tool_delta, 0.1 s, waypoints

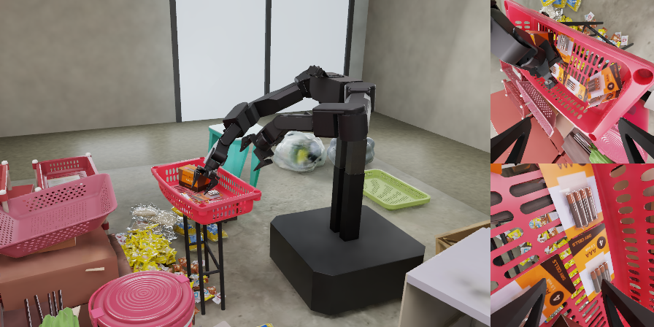R -200 760 1755, -49 82 -30, -84 -54 -9, 59. L 16 576 1625, -55 76 36, 56 65 -51, 93. Camera 797, 0 34 94, 100 0 0

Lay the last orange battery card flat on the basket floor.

R519489492507503527501 L501499500500501500501
